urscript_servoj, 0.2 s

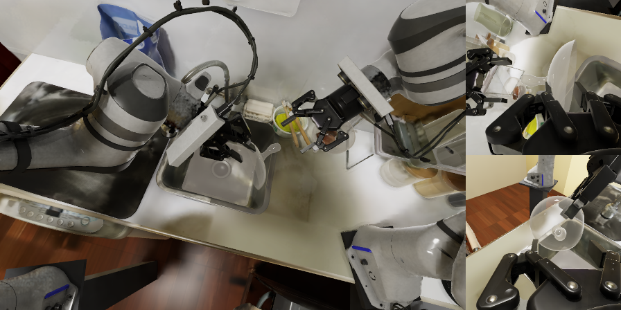R joints 40 -16 -27 -154 59 112 40, 289 -199 435, -32 82 -48, 92 39 5, 78. L joints -29 10 -25 -128 -75 139 -3, 272 -83 408, -31 -72 -62, -29 69 -66, 40. Camera 73 2 885, 38 -10 -92, -12 -99 6
servoj([0.7030, -0.2832, -0.4769, -2.6874, 1.0384, 1.9534, 0.7048]) # right
rq_move(30) # right
servoj([-0.5053, 0.1722, -0.4340, -2.2302, -1.3131, 2.4272, -0.0603]) # left
rq_move(141) # left

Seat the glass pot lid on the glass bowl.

servoj([0.7360, -0.2663, -0.4445, -2.6872, 1.0764, 1.9946, 0.6701]) # right
rq_move(82) # right
rq_move(249) # left
